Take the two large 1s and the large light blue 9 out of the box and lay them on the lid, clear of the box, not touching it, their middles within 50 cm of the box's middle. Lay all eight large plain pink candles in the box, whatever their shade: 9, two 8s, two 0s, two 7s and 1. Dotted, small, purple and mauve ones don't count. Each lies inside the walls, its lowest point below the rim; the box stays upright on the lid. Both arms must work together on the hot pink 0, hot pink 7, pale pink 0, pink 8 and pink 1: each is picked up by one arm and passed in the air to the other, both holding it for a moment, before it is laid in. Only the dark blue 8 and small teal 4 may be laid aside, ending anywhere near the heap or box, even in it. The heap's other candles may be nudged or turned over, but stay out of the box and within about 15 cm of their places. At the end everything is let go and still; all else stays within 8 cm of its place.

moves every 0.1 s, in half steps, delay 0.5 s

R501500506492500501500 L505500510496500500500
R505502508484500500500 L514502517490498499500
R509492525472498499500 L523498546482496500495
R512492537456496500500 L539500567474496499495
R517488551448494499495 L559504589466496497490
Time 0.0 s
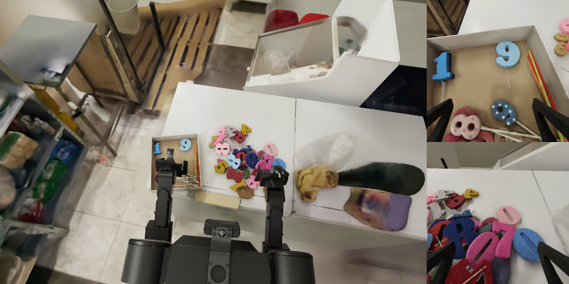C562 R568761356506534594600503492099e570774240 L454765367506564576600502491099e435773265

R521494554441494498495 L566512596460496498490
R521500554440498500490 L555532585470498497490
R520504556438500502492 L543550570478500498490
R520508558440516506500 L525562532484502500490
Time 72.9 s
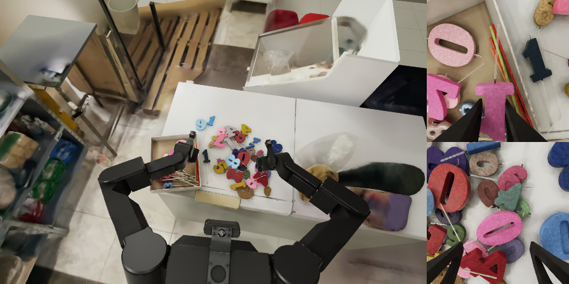C562 R563771361479595524597516519080e625708296 L472768373505597525596503471026e405712326

R500508502500500498500 L498512500502498498500
R500516504498500496500 L496522500
R495530509495502494500 L495546494499498494500
R491538513495502494500 L491568493499498494500
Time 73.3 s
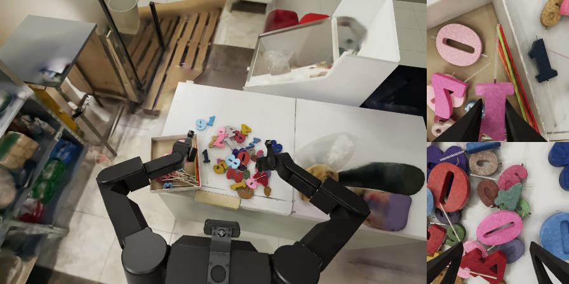C562 R563771361480595524597516519080e625708296 L470768373503597526596504472026e404711325

R491534509 L489564493496496496500
R498530504 L492544497
R500526502 L498526502
R498522500 L502522502
R494514499 L506518497
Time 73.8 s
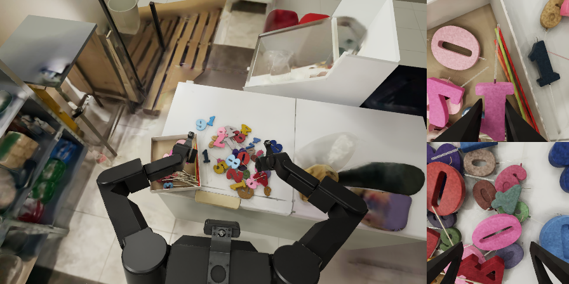C562 R563775362482596523597513519080e623709297 L470773373506596529596503471026e403713324

R498508498 L508510497
R498506498 L508504499
R498506498 L508504497
R498506498500500500495 L510504497500500496514
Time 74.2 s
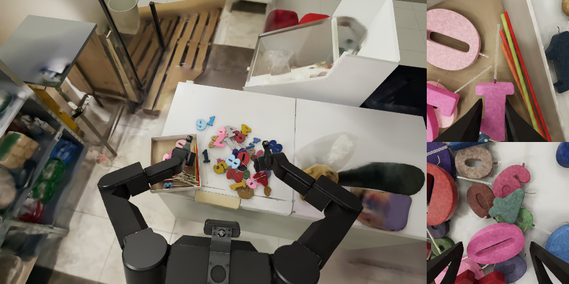C562 R563779363484596522598513518080e621711299 L468780373506596528596503472026e403717322

R498506498500500500495 L506504497498500498510
R498506498498500500490 L504496498498500498506
R498502500498500500490 L502486500
R498502500500500500490 L502468502
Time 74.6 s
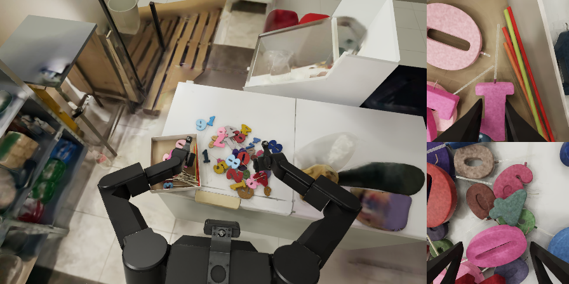C562 R563780364484596522598513518081e621711300 L467781373505596528596503473026e403718322

R500500500500500500490 L504452502
R507500505500500500495 L511430505
R513498511500500500495 L506422503
R530494521500500500495 L500438502
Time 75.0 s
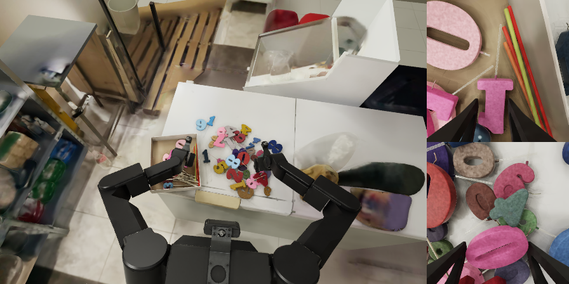C562 R562781364484596522598513518071e620712300 L468782373506596527596502473036e403718322

R545492532500502498505 L496456502
R558466539500506498500 L498478500
R562442540500508498500 L498486500
R549432533504506500500e519472488 L498488500e496478504
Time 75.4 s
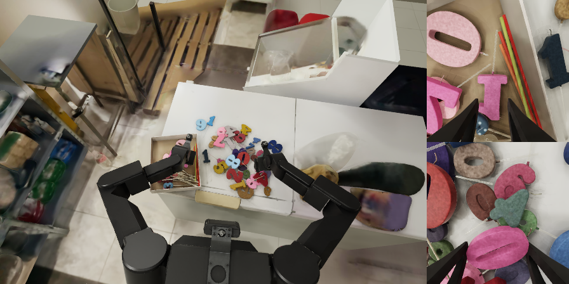C562 R562781364483596522597513519068e620711300 L469774373506596526596501473036e403715323

R535436527506506499500e517480486 L498488500e497476506
R517464512506504499500 L494488503
R511482505 L496500498
R510486503 L500504496
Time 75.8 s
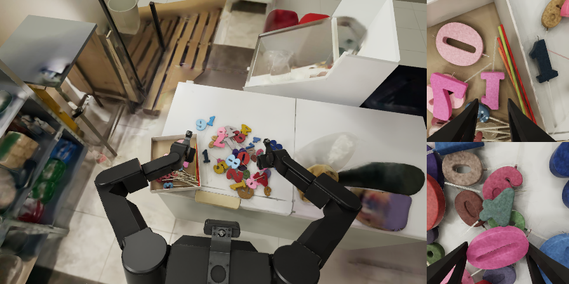C562 R567779367483597519597513521068e621710300 L469769373507596527596501473036e402712324

R512486503 L500502496
R510486503
R508488503
R500488504
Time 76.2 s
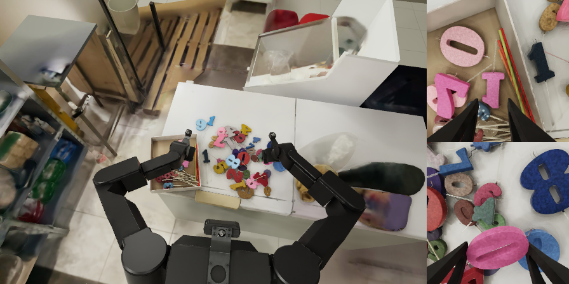C562 R571772371483597520597513519068e622707299 L469766374507596527596500473036e402710324

R498492504
R500496502
hold
hold
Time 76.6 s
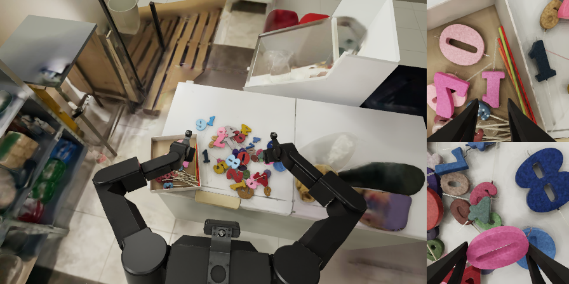C562 R572772370484597520598512518068e623707299 L469767373507596527596501473036e401709324

hold
R492496501503496506500 L504496502497500494500
R484492500507492509500 L510494501495500486500
R466484497514484521500 L522484504491496471500
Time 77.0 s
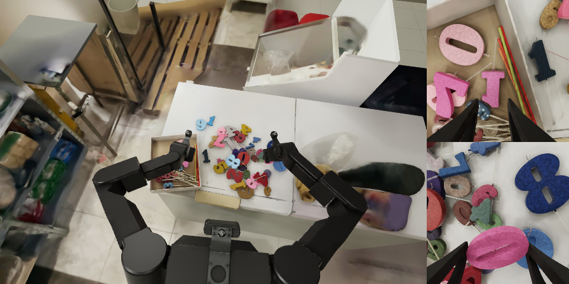C562 R572770371484596521598512518068e623706299 L469767373507596527596501473036e401709324

R447480493521476532500 L531478505486494457500
R435480490524472538500 L535476505481494448535
R431480489524468540500 L533474509478490444535
R429474493526468542500 L530474515480488442523
R433476496526470542500 L533476513478490442505
R440482498526472542500e485548495 L537478512476490442500
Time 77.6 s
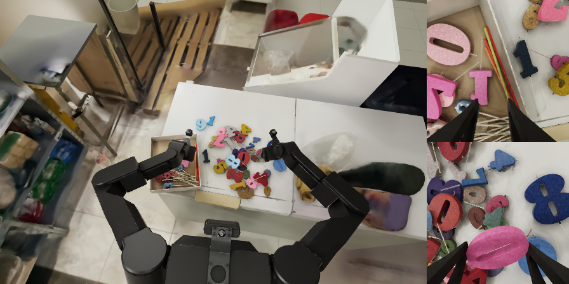C562 R567765373472591529594520529068e624706297 L474764372522595521595485471036e400711322

R438484504524472542500e475554507 L543476512476492442500
R426484505526470544500 L555476509476494440500
R425482509526472544500 L559478506476494438500e552590477
R431484509524472542500 L555480507474494438500e564598472
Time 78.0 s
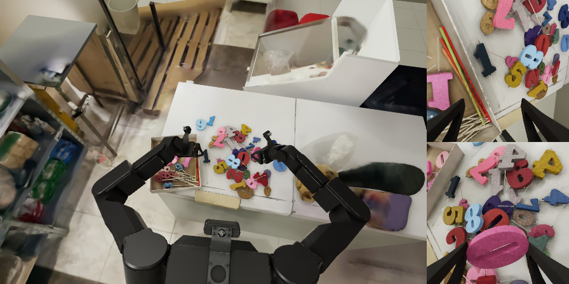C562 R551757371439570536574535558068e626711293 L483757371558581508580444479070e397719317

R431486511524472540500 L557478504472494436500
R427488515522474538500 L561480506476494442500
R423490516517478534500 L559484506479494448500e594588473
R441500518508490521500 L553496505485496467500e590574477
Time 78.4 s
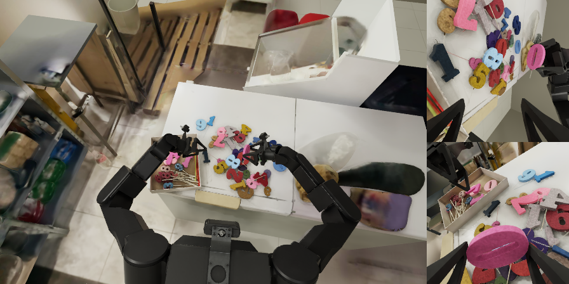C562 R538749370413539530545537581068e622718294 L490750371585552500552415492070e400729312

R460506518499500510500 L549502503490496481500
R483510510 L524506502495500494500
R493510507 L506506503
R492510503 L503508506e516512494
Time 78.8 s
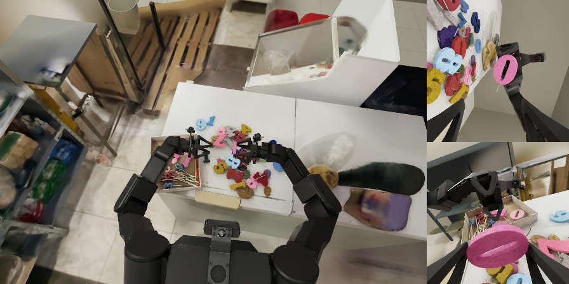C562 R523742369401508513515527595068e611726302 L500744372599514497514401506070e410744308

R492510503 L504506504e515512492
R492508501 L506502503495498494500
R492508501 L510506499496498496500
R492508499 L506508499
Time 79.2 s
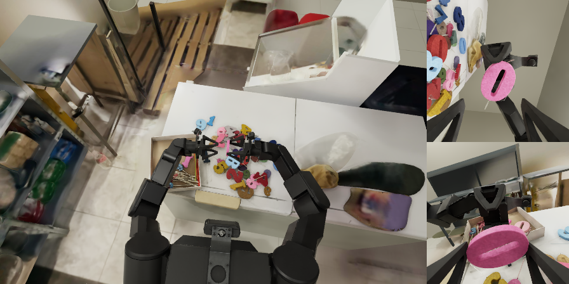C562 R517741371401501510510525596068e604729306 L507743371600503497503401511070e420752306

R496506500 L502506500
R498506500
hold
hold
